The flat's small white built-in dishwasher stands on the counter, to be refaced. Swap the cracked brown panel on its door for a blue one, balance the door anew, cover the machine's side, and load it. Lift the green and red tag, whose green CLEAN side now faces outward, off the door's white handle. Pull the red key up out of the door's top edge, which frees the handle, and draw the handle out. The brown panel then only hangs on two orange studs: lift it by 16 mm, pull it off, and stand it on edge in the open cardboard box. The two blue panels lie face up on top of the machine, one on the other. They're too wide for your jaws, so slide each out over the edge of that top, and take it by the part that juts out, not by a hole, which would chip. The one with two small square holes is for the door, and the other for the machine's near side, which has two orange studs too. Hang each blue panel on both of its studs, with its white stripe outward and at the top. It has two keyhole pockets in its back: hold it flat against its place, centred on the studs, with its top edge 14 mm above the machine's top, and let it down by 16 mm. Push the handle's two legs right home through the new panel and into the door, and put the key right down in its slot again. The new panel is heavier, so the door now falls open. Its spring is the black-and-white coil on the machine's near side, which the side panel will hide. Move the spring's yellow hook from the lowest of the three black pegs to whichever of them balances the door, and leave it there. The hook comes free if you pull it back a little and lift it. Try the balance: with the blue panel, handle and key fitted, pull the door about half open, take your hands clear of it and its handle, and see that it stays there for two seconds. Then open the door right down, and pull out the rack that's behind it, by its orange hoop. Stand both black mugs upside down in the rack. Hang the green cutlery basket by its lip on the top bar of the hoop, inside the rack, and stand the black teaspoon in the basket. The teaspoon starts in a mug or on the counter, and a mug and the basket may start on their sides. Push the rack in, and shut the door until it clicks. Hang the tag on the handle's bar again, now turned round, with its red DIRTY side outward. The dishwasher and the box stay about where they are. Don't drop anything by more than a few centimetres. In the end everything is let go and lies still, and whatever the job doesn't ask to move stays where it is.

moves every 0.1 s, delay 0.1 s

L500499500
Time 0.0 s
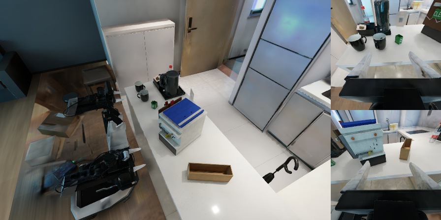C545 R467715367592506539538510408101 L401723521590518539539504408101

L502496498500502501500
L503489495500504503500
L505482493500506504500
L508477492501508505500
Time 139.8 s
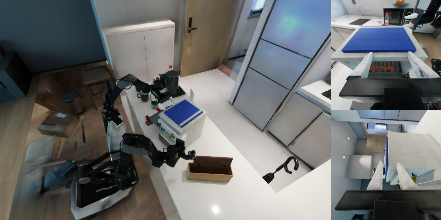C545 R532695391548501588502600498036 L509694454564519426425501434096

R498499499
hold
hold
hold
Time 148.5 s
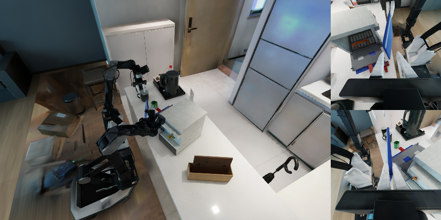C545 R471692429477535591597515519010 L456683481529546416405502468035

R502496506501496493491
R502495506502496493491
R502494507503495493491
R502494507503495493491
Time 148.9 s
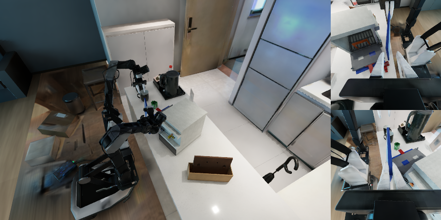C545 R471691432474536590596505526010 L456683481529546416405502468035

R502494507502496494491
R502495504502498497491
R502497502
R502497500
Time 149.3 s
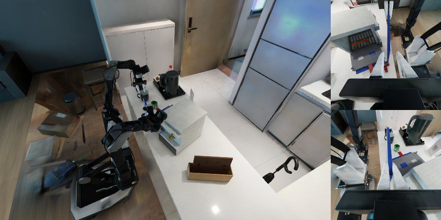C545 R472690434472536589595499531010 L456683481529546416405502468035

R501498499
R501498499
R501497499
R501497499
R501498500
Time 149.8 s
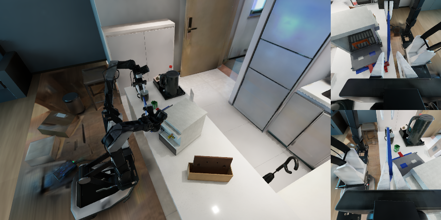C545 R471690434471535589595499531010 L456683481529546416405502468035

R501498500
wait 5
L503506491
L506511482
L505514476
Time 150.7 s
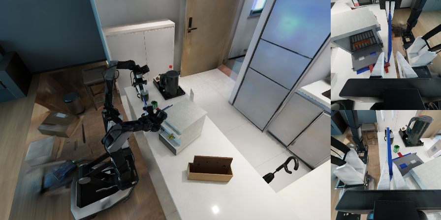C545 R472690434472535589595498531010 L457683479531545416406503467035

L504513478500503500500
L502511482
L501508489
L500507491
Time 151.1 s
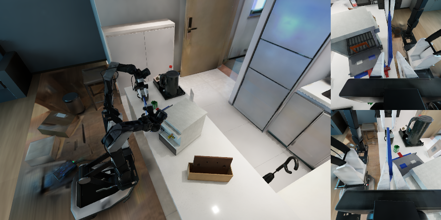C545 R472690434472535589595498531010 L459687473529545416405503469035

L501506491
L501506490
L501505491
L501505491
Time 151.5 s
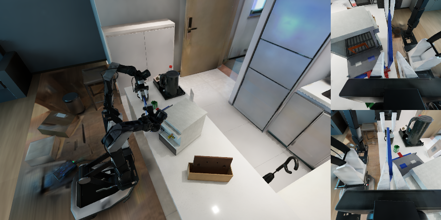C545 R472690434472535589595498531010 L460689470529545416405503469035

L501506491
L500506492
L500505495500501501465
L499504497500501501465
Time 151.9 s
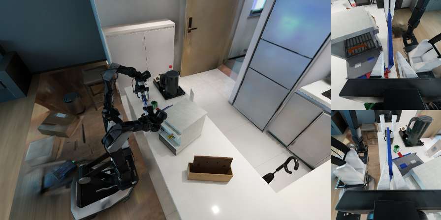C545 R472690434472535589595498531010 L461690468529545415405503469028

L499503497500501501479
L499502498500500501491
L500502498500500500491
L500502498500501500491
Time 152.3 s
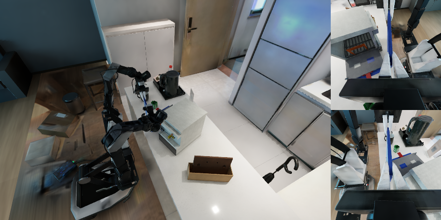C545 R472690434472535589595498531010 L461690468529545415405503469010

L500502498
L500501498
L500501498
L500502498
L500501499
L499501499
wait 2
R500499500500500500521
R500500500500500500521
R500501500499500499516
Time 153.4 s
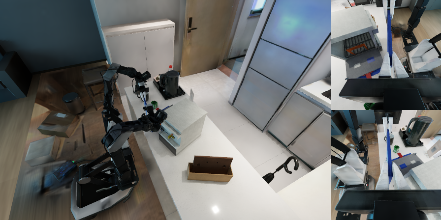C545 R472689434472534590595497531021 L461691467528546416405503470010

R500504499 L500496502
R500504499 L500495502
R500503500 L500496502
R500502500 L500497502
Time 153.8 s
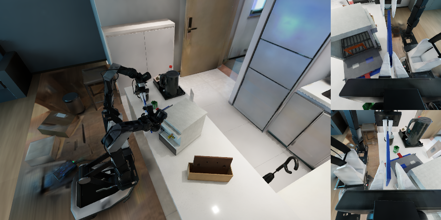C545 R472689434472535589595497531030 L460692467527546415405502470010

R504496486 L501498502
R508491473
R511489474
R515492475501507501500
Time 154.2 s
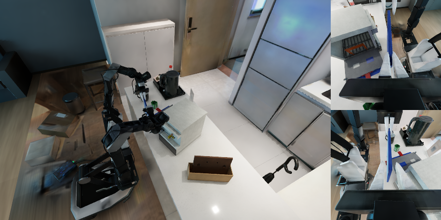C545 R473688428471536589595497532030 L460691467528545415405502470010

R519495471501510501500
R514497478500508500500
R514502482501512500500
R516505481502516499500
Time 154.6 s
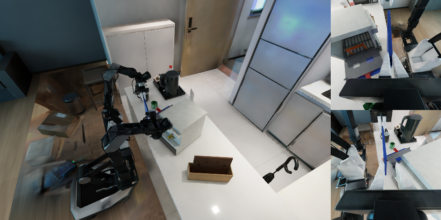C545 R479686420480535592598498522030 L460691467528545415405502470010

R515508475503519499500
R514508474503519499500
R511508474504519499500
R509508474504519499500
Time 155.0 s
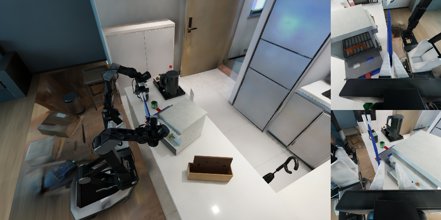C545 R485689411503531595600498498030 L461691467528545415405503470010

R505508473505518498500
R504508473505518498500
R501508473505518498500
R498508473506518498500
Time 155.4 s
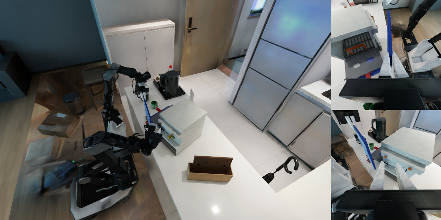C545 R489692401526524593596498473030 L461691467528545415405503470010

R497505483504512498500
R495506486503510498500
R496504485504511498500
R495506484504511499500
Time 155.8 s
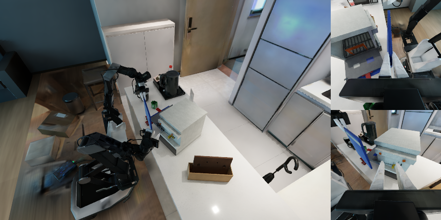C545 R488694394543518589590498457030 L461691467528545415405503470010

R496503491502507499500
R496503493502505499500
R496502493503505498500
R495503492503506499500
